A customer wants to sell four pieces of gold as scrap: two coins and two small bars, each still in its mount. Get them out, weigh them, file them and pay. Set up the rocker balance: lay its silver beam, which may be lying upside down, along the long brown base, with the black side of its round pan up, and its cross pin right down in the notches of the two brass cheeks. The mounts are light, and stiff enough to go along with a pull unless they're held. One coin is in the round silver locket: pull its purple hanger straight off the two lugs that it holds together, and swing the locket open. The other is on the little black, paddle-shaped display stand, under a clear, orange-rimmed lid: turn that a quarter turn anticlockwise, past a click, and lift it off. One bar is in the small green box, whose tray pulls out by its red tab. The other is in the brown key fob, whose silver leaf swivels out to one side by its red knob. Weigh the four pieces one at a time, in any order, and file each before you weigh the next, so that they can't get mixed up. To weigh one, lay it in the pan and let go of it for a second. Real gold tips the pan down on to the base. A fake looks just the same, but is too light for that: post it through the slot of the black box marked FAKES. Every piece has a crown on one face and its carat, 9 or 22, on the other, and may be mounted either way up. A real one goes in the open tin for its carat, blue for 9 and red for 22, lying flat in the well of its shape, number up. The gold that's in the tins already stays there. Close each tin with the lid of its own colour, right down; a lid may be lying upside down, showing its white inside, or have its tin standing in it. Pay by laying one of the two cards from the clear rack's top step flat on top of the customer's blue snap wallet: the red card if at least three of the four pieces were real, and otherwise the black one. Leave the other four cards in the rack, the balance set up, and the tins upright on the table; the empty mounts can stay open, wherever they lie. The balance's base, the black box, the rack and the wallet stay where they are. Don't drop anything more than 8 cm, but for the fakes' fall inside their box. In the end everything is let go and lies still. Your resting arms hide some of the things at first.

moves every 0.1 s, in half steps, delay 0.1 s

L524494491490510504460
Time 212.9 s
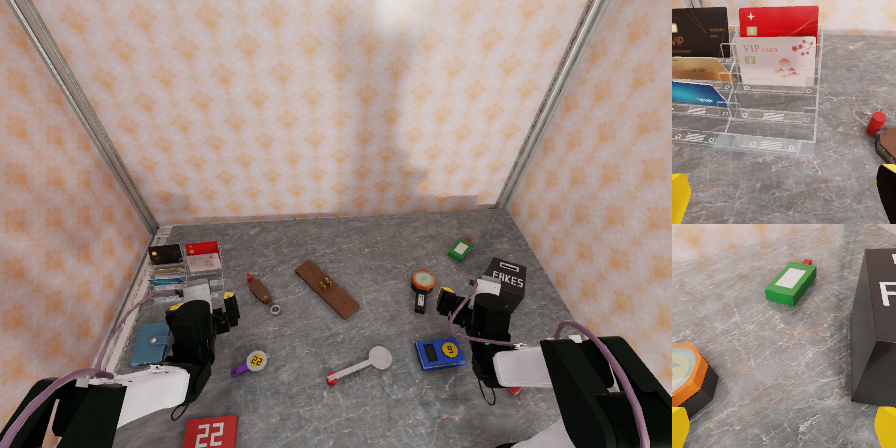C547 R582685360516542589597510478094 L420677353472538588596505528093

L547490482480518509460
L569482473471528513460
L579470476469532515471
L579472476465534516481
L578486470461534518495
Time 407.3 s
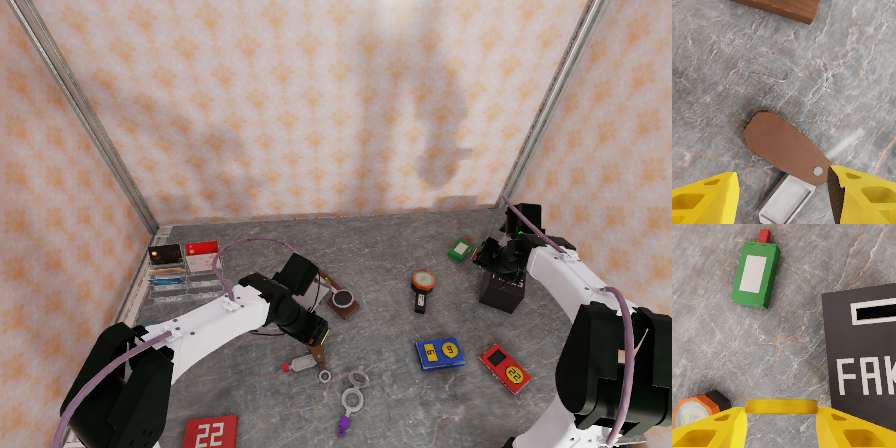C547 R597670373508584554586521454035 L484684336527594519584487447044

R585458532522494453500
R581460530520496453500
R571470529518498461500
R559478529518498467500
R551486526515498475500
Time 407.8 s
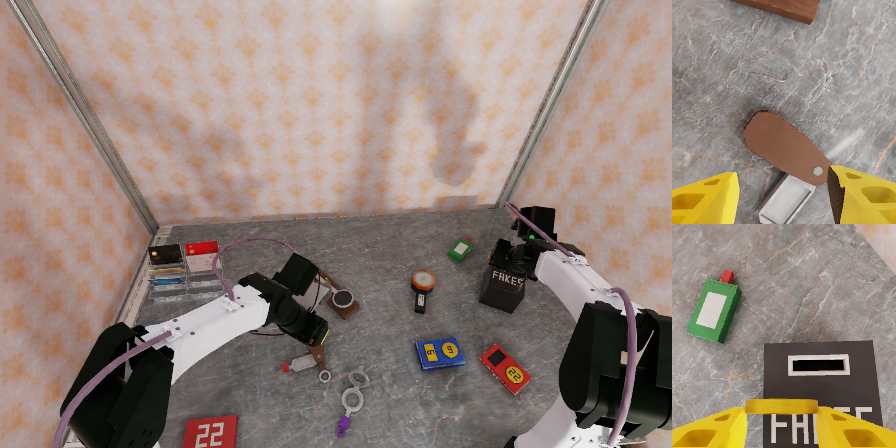C547 R607670375522578558590506458035 L484684336527594519584487447044

R545490526515500479500
R537488526513500483500
R529492525513500485500
R525498523511500486500
R523506521511502488500
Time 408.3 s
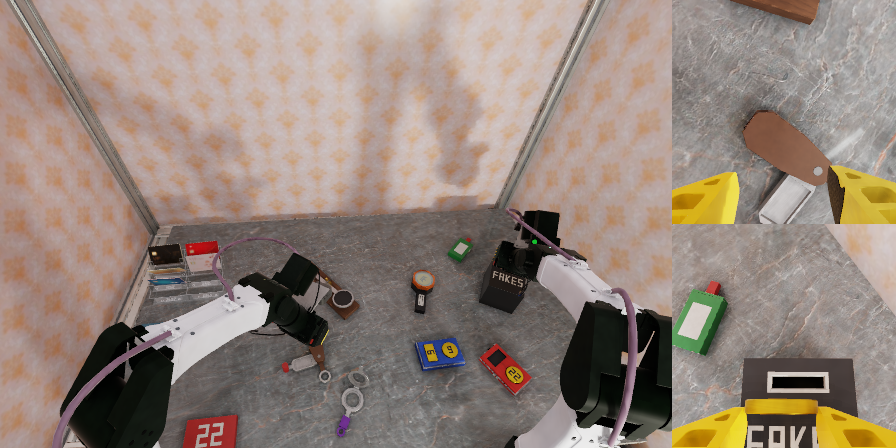C547 R610671376525576560591502459035 L484684336527594519584487447044

R523508521508502490500
R523506523508502490500
R523500523508502490500
R521498521508502490500
R521498519508502490500
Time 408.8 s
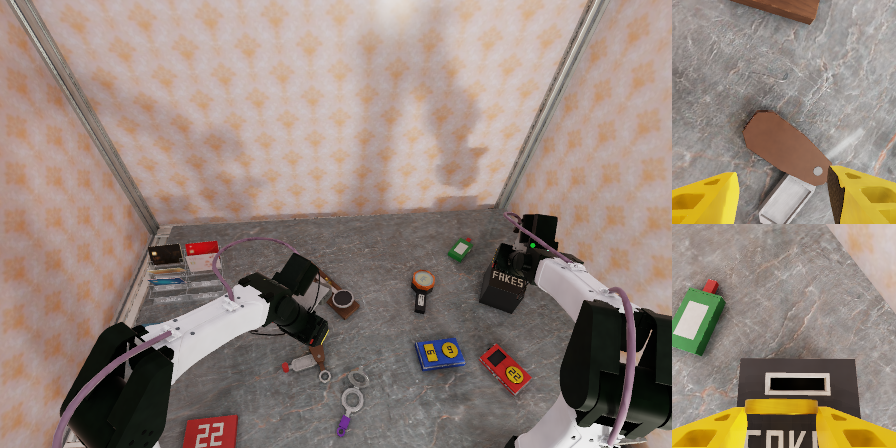C547 R610672376526575561591502459035 L484684336527594519584487447044

R521498519506502490500
R521496521506502492500
R519496519506502492500
R515492515506502494500
R509486512506502496500
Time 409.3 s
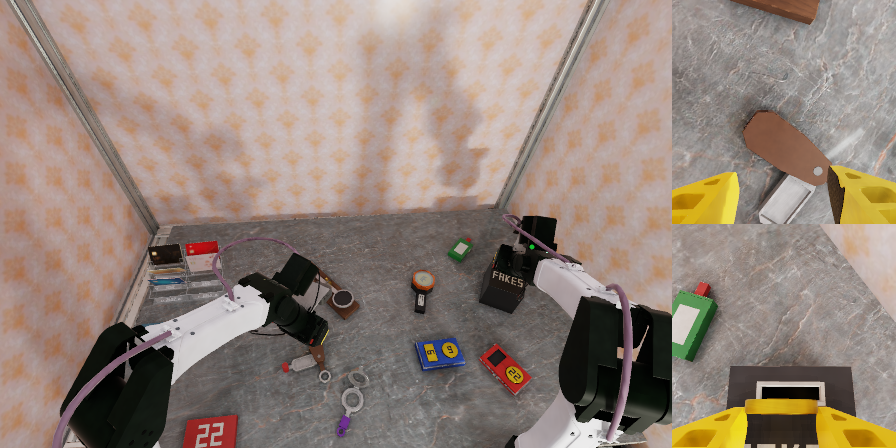C547 R613674377528574562591500458035 L484684336527594519584487447044

R504488508
R502492506
R500492504
R500494504
R500494504
R500494504
R500496502
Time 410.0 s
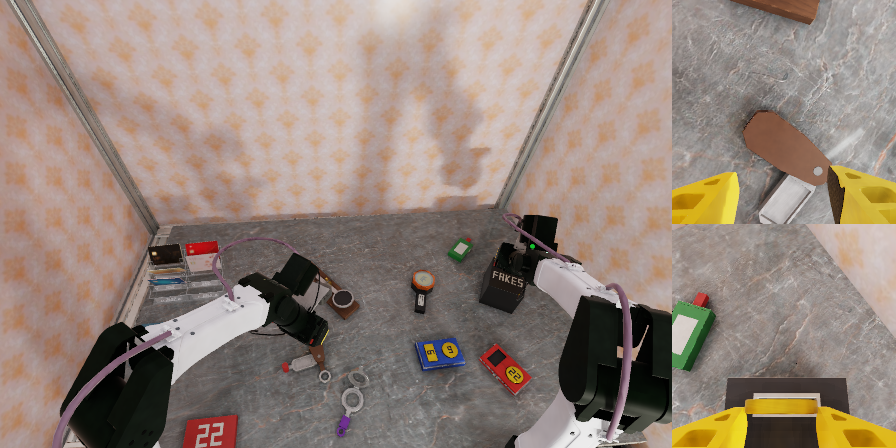C547 R613672378529572563591500458035 L484684336527594519584487447044

hold
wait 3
R500508498502500498500
R502514496506500498500
R504516496506500496500
R502526492
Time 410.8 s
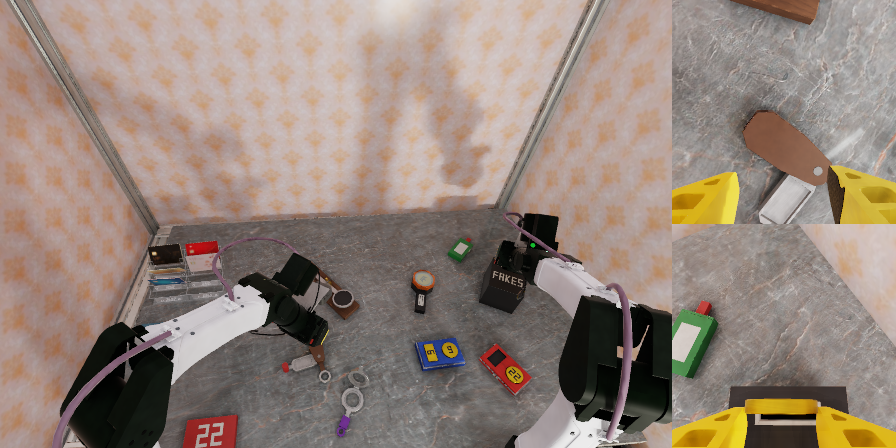C547 R613672379530570565591500458035 L484684336527594519584487447044

R502528490
R502528490
R502530490
R500528490
R501526488
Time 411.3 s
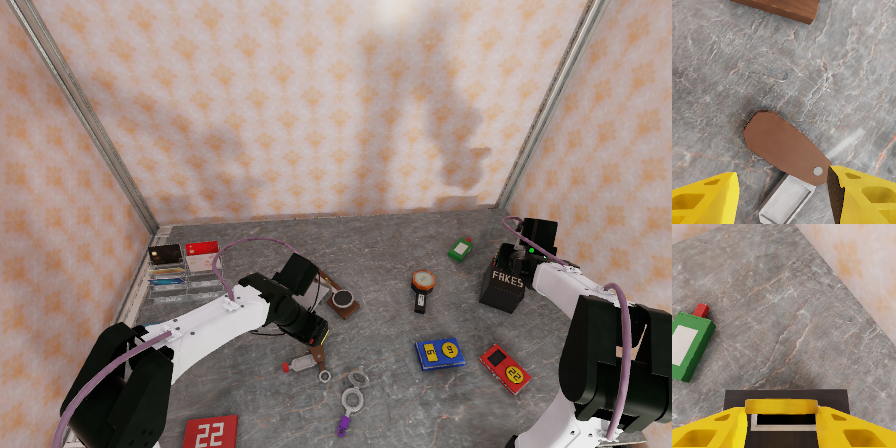C547 R614673379530569566591500458035 L484684336527594519584487447044

R499522488
R499522488
R499522488
R499522488
R499518488
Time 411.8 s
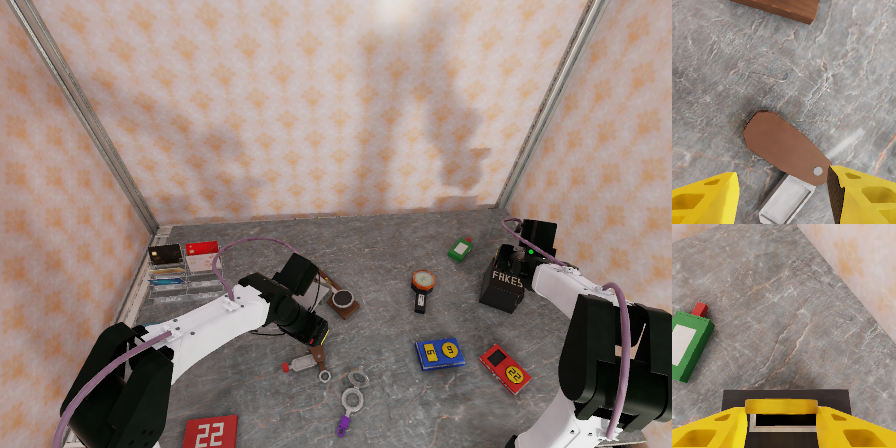C547 R614675379530569566591500458035 L484684336527594519584487447044

R500510494
hold
hold
hold
hold
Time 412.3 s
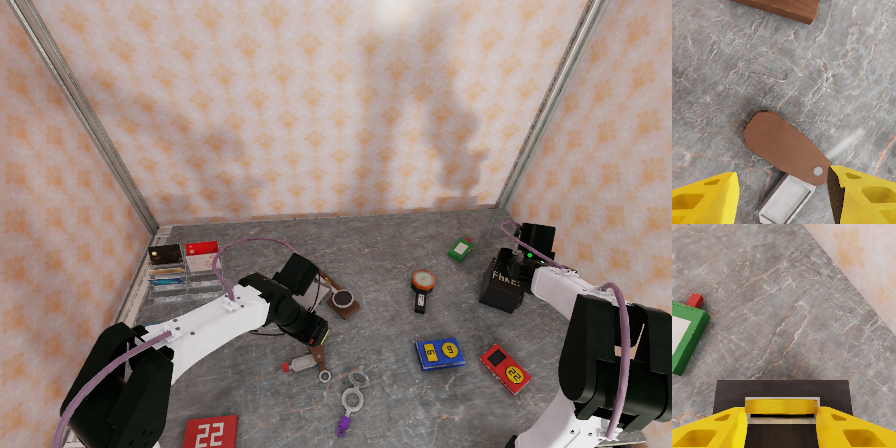C547 R614676378531569565591500458035 L484684336527594519584487447044

hold
R500502498
R500504496
R498502498
hold
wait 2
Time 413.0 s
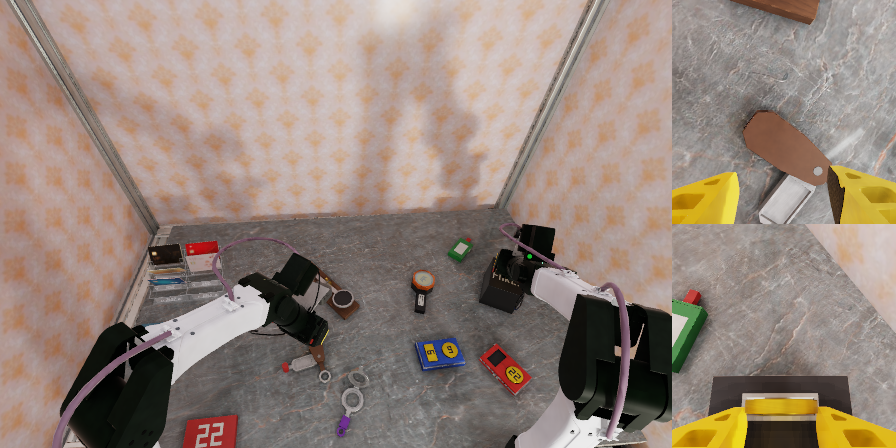C547 R614677377531570565591499458035 L484684336527594519584487447044

R500500500
R500504500
R498508500
R498512500
R500512502
R500514502
R500512502
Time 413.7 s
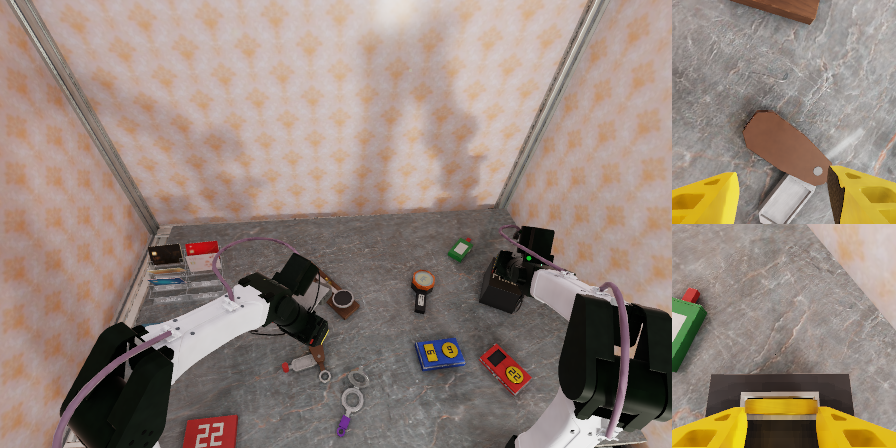C547 R614678377531569565591500458035 L484684336527594519584487447044

R498508500
R500504502
R500504502
R498504502
R498504502
hold
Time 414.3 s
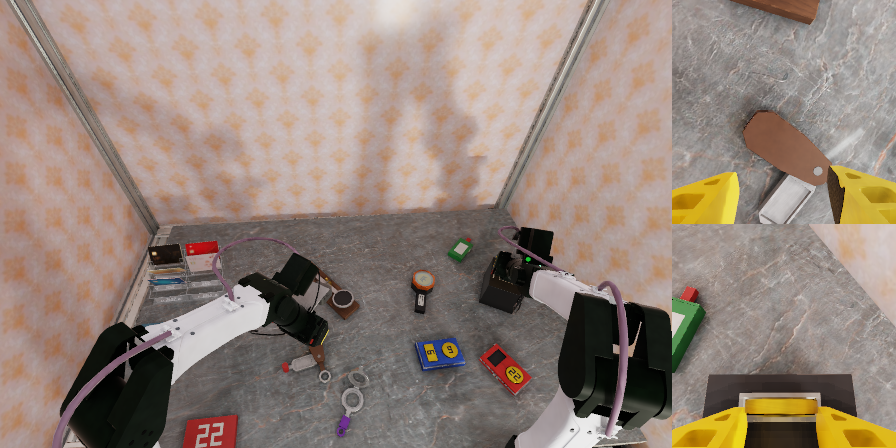C547 R614679378531569565591500458035 L484684336527594519584487447044

hold
hold
hold
hold
R500500500502500500514
R500500500502500500510
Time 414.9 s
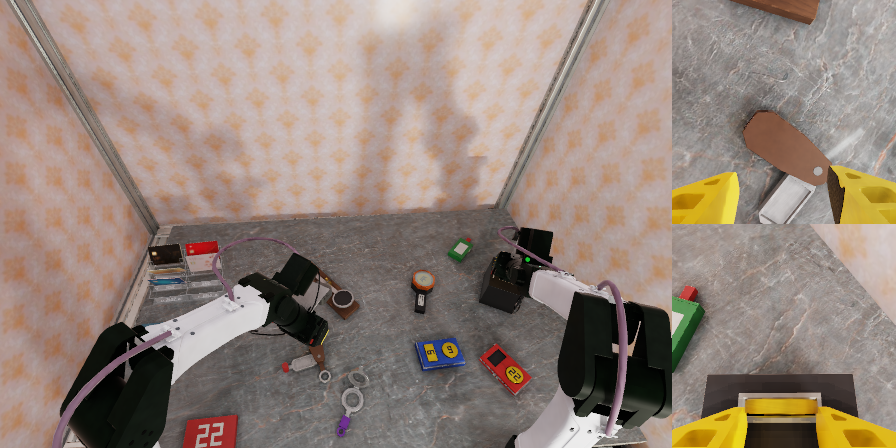C547 R614679378531569565591500458039 L484684336527594519584487447044

R498500500502500500505
hold
hold
hold
hold
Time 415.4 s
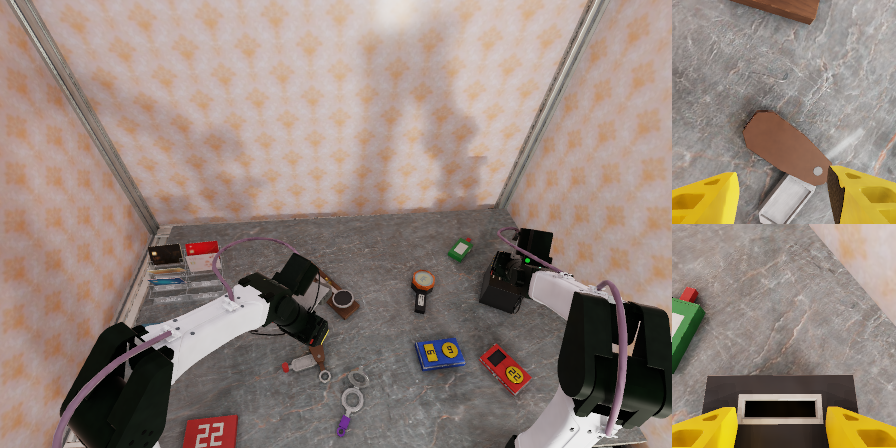C547 R614679378531569566591500458045 L484684336527594519584487447044

R500494498
R500486500
R500478500
R500468500
R500458500
R500448500
R500418504502500500512
R500390506504500498512
